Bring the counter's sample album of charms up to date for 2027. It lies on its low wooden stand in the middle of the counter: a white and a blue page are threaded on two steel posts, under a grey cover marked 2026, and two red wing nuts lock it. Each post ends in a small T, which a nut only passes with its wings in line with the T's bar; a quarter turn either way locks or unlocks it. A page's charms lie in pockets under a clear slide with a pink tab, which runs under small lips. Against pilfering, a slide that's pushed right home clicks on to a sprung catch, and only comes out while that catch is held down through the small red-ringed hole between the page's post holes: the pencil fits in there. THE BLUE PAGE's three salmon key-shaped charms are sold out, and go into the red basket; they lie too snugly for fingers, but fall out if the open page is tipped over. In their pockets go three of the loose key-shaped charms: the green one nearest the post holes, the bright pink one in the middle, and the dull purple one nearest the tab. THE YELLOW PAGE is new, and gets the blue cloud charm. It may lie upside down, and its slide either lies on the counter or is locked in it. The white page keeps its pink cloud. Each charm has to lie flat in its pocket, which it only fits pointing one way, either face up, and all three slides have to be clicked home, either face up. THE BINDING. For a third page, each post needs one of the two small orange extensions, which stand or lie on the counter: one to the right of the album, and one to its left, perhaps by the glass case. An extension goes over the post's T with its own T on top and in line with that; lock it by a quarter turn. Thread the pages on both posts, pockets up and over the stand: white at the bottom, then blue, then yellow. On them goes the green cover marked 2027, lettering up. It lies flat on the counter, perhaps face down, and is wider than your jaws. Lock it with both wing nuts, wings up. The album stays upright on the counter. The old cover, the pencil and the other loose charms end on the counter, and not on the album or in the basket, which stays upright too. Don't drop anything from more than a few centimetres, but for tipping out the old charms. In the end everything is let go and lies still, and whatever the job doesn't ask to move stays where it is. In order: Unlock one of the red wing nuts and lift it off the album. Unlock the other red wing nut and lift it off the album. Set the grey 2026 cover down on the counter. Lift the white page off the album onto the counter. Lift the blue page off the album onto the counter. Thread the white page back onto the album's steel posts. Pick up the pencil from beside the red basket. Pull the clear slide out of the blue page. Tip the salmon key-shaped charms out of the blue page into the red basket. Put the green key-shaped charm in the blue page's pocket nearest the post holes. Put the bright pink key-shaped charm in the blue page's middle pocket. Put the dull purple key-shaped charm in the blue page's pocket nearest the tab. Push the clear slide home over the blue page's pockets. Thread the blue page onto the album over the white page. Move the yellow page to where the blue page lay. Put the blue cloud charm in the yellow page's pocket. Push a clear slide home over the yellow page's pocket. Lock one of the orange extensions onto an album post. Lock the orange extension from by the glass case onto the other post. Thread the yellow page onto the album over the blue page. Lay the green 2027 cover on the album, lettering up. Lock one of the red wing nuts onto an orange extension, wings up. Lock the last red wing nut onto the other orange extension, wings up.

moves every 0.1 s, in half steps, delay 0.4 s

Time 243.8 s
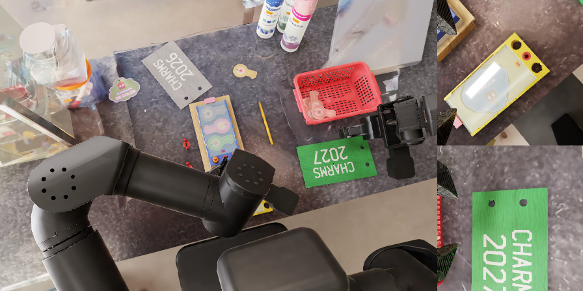C575 R601728320496598521401500483063e654645252 L513723279494600504460501408095e449629268

L523502483503414495500e521416489
L514498501506420499500e513434489
L500498516507444504500e508458492
L491500518505476505500
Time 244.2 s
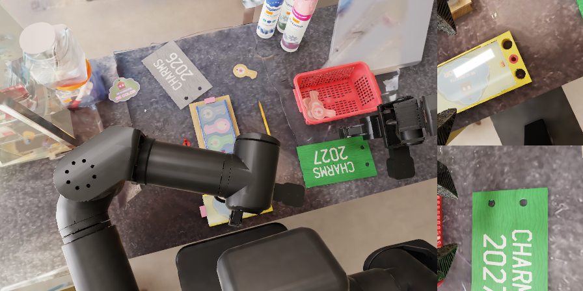C575 R601728320496598521401500483063e654645252 L518728271499600498487498401095e455634271

L494500507
hold
hold
hold
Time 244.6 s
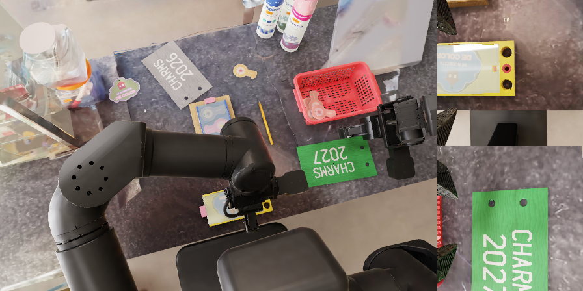C575 R601728320496598521401500483063e654645252 L521728270501600500524500403095e457625270

L499522504
L499544504500502500500
L499546498
L501538494
L503530497e494540507
L501528496e493542504
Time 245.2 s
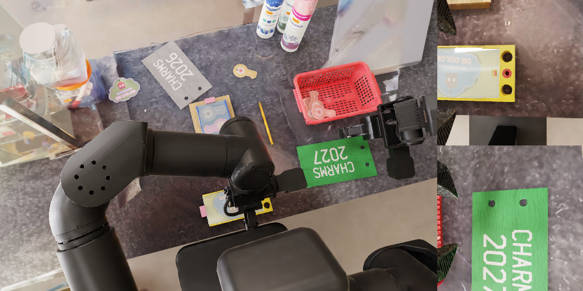C575 R601728320496598521401500483063e654645252 L520730271500600501525501403095e457626270

L503516497
L502504499
hold
hold
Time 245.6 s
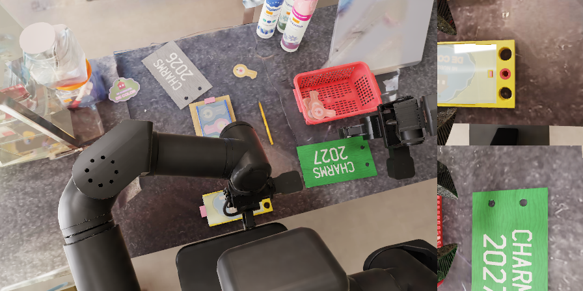C575 R601728320496598521401500483063e654645252 L520738271499600500524501403095e458633272

L502500500500500498475
L502500500500500498475
L500500500500500500479
L500500498500500500483
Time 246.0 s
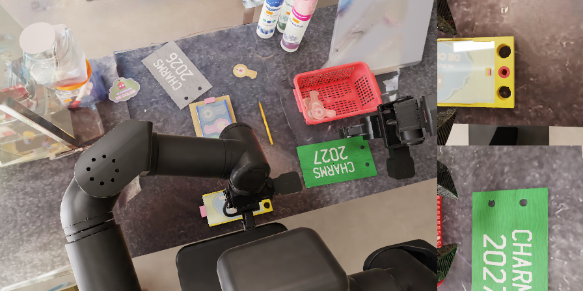C575 R601728320496598521401500483063e654645252 L520739271500600500524500403095e457636272

L500500498500500500483
L500500498500500500483
hold
hold
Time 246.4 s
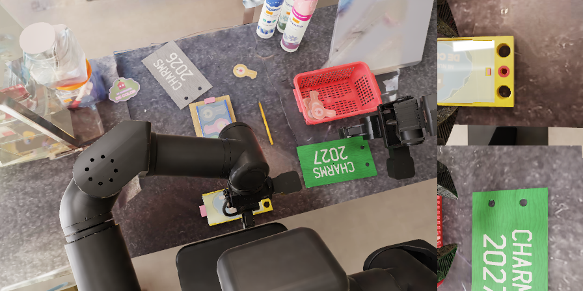C575 R601728320496598521401500483063e654645252 L520739271500600500525500403088e457635272

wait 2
L500474498
L500448500
L500422510502504499490
L499410514502508499490
L494402534502524499490
L490400551502538499490
L489424571501552496490e471504493
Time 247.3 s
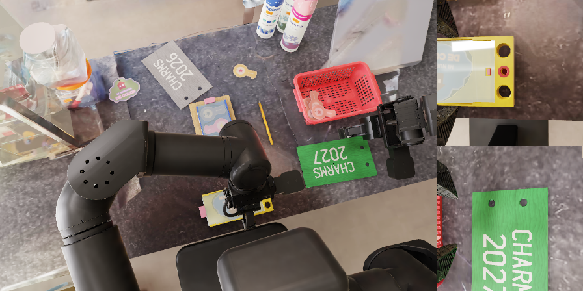C575 R601728320496598521401500483063e654645252 L520733270500600499524499403088e457632271

L490452576499564496490e454422460
L470466589500584500490e442394441
L449462609502606507490e436396435
L424466611501622515490e434426443
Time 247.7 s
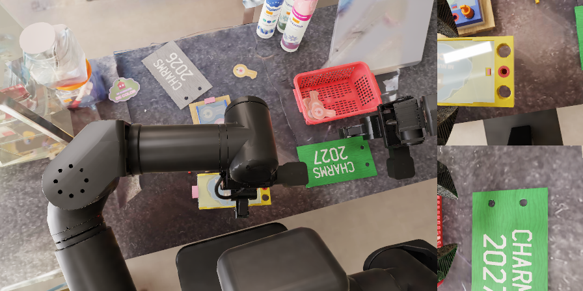C575 R601728320496598521401500483063e654645252 L517715278499600500505501400088e454626269

L399476609503630523490e439462456
L381494609504628528490e448498475
L378508612506620528490e466530496
L386524612505608524490e486554515
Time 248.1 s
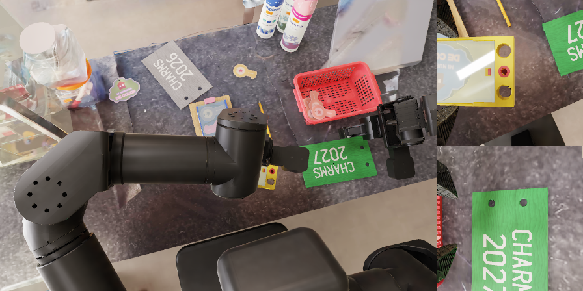C575 R601728320496598521401500483063e654645252 L522712292511599502477504403088e448619265

L399538611504598519490e507570529
L418542591503576513490e519568531
L440540568502554509490e524560528
L469526536499524504490e517536516
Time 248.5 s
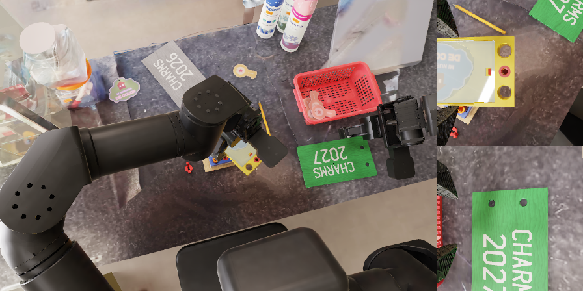C575 R601728320496598521401500483063e654645252 L515709308507600500424506435088e443618262

L495508511
L501498504
hold
hold
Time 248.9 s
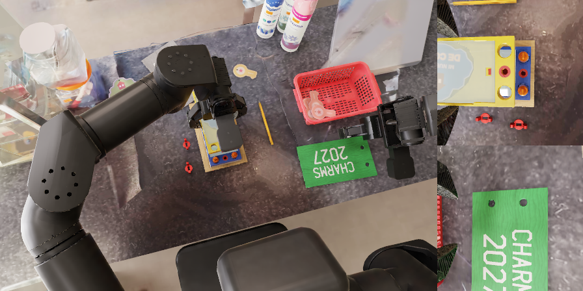C575 R601728320496598521401500483063e654645252 L503715322500600500403500474088e445628266

hold
L506504483
L511510462501498502490
L511516464
L504520476
L498522489
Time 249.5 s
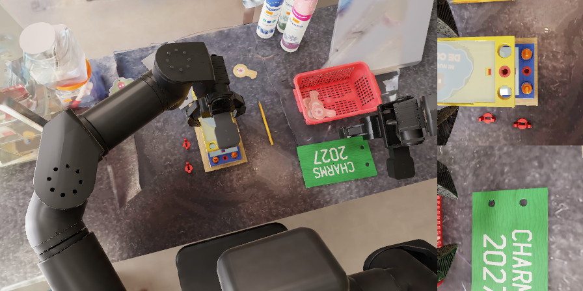C575 R601728320496598521401500483063e654645252 L503716322501600500403500475088e445629267

L499524496
L498516500e493520502
L498508500e494516501
hold
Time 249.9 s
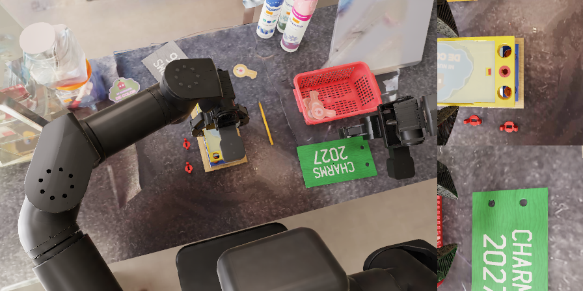C575 R601728320496598521401500483063e654645252 L505719317500600500403500475088e443629266

hold
hold
L501502502
L501506502
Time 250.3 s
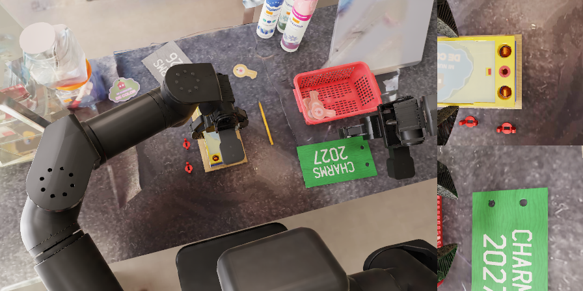C575 R601728320496598521401500483063e654645252 L505722316499600500403499475088e442631266

L501506502
L501506502
L500506502
L500506502
L500506502e496516501
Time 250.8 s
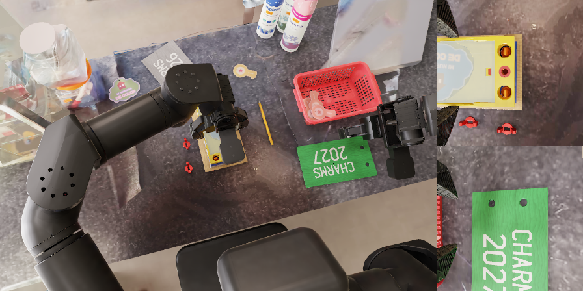C575 R601728320496598521401500483063e654645252 L505722316499600500403499475088e442631266

L500508502e494518501
L501512502
L500514502
L500508502
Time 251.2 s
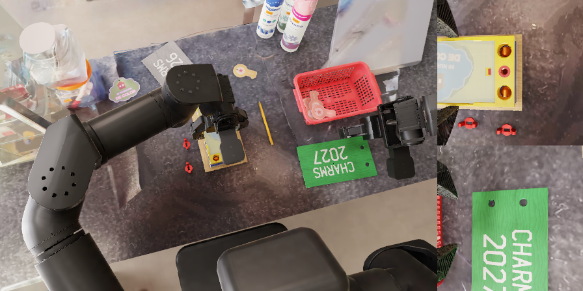C575 R601728320496598521401500483063e654645252 L505723316499600500403499475088e442632266

L500504502
hold
hold
hold
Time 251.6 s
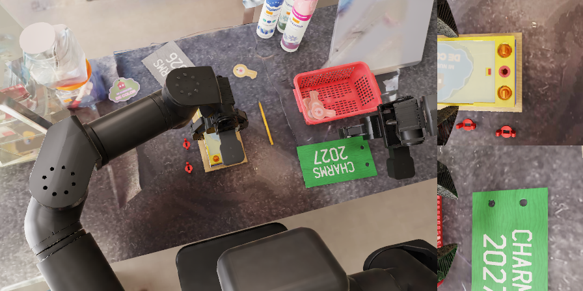C575 R601728320496598521401500483063e654645252 L505725316499600500403500475088e442635267

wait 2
L500502502500500500514
L500502502500500500507
L500502500500500500506
hold
L501500496
L501500496
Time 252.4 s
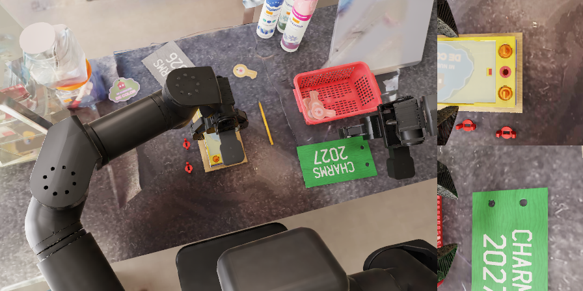C575 R601728320496598521401500483063e654645252 L505725317500600500403500475089e442635267

L499500496
L499500496
L499500496
L499500496
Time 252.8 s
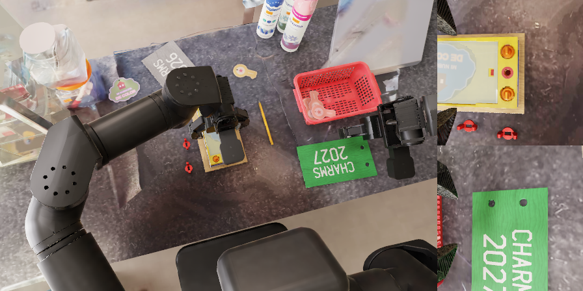C575 R601728320496598521401500483063e654645252 L505725317500600501403500474094e442635267

L499500496
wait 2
R499518504
R499536506
R501542504
R501536502
R501526502
R500518500
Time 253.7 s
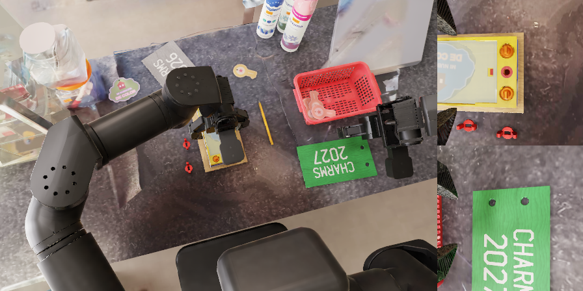C575 R600730321496598521402499483063e654645253 L505725317500600500403500475094e442635267

R500516500
R500514498
R502510499
R502506499
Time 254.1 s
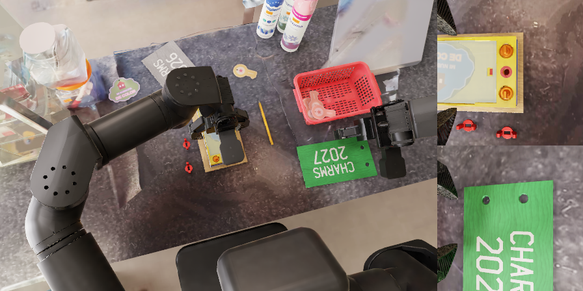C575 R600736322496598521402499483063e653645255 L505725317500600500403500475094e442635267

R503506497
R503506497
R503506497
R503506497
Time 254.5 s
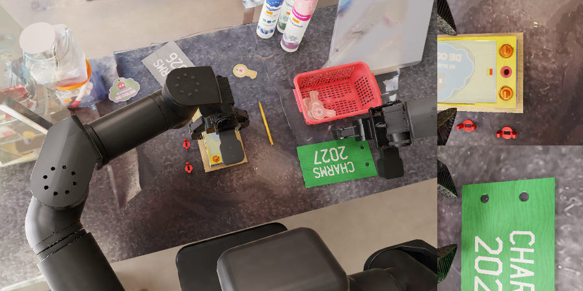C575 R600737322496598521402499482065e653645255 L505725317500600500403500475094e442635267

R503506497
R503506497
R503506497
R503506497
R503506497
R503506497
R503506497
R504502491
R505500487
R507500479498504500500
R508500475498508500500
R509500471500512500500
R510502467500514502500
R511502464500514502500
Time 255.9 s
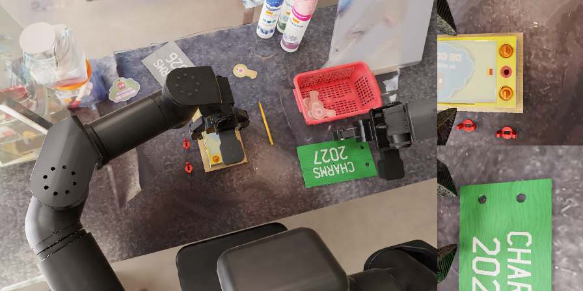C575 R601737321496598521401500483065e654645254 L505725317500600500403500475094e442635267

R512502466500516500500
R509502463500516502500
R509502463500514502500
R509502463500514502500
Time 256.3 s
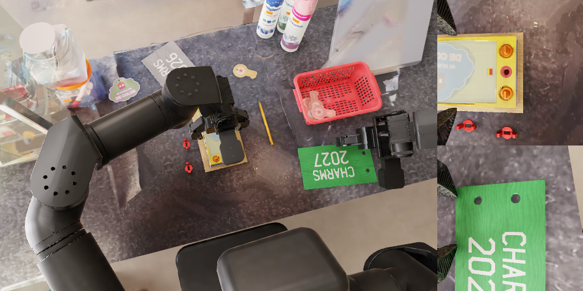C575 R603737315499598521400500491065e656648247 L505725317500600500403500475094e442635267

R507502463500516502500
R505502464498516500500
R505502464498514500500
R502492482500506502500
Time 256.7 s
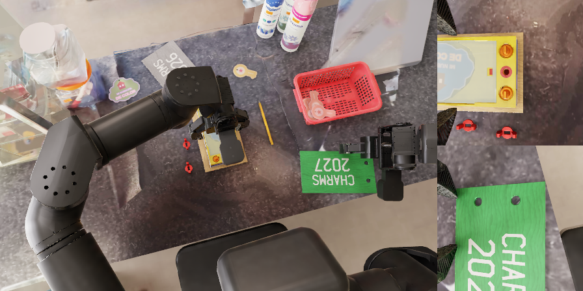C575 R605737309501598521400500502065e657652239 L505725317500600500403500475094e442635267

R502482499
R502464507
R501450504
R501454504
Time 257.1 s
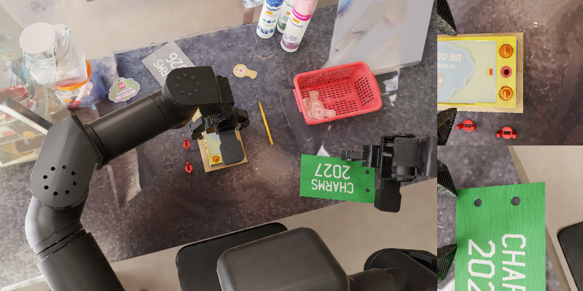C575 R606737303503598521401500511065e658654232 L505725317500600500403500475094e442635267

R501464504
R500480502
R500492502
hold
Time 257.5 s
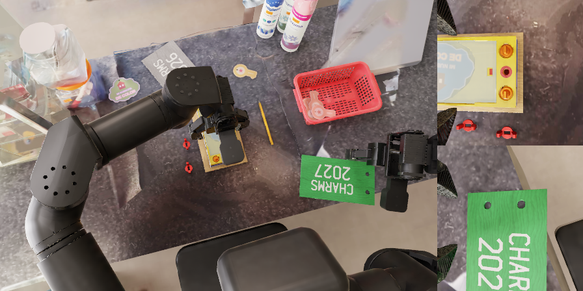C575 R607730303502598520401500511065e658654230 L505725317500600500403500475094e442635267

hold
R502492492505512514461 L500474500
R504486483510522527461 L500446500
R510480474512534542470 L501434506507494489460
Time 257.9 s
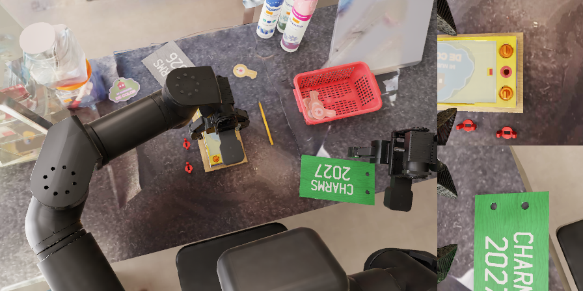C575 R607726303502598521401500511065e658654229 L505725317500600500403500475094e442635267

R514474468516542553488 L499438506510486478460
R520478468511548556500 L491454504516474461460
R522484468507548557500 L489466503525466448460
R520488470501548556500 L480472497527464447467
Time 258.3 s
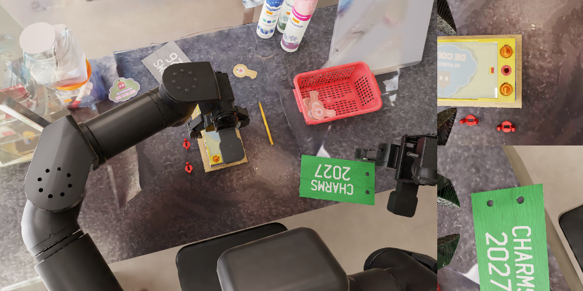C575 R606725301491596525403486521033e656658218 L505719316501600500403501474092e439633265

R520492468495548556500 L483472494530464445477
R520496468488544557500 L483474496535462449488
R518500467484542556500 L481476493537462451495
R516504469480542555500 L484476488538466454500
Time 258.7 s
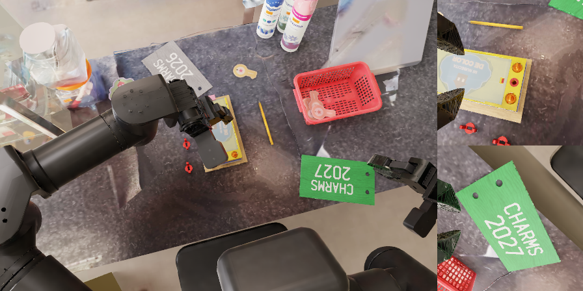C575 R608720294463584539428448545026e646668193 L503710318529594517416534458044e421633251

R516506469476540556500 L481480487541464457500
R516508469470536555500 L482482488545464459500
R513510470466534554500 L485488484544464461500
R509512469463532553500e497476487 L487492485543466467500
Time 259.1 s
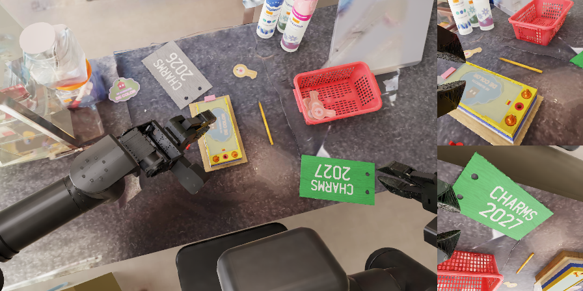C575 R611717289444568547472430566026e637668180 L499703319551568553449573455027e404643228

R509512469463530553500e498476489 L489496485540468473500
R509508473461528552500 L497502487529478480500
R509512471456524553500 L503508488519486488500
R507512473457522551500 L499506496510494494500
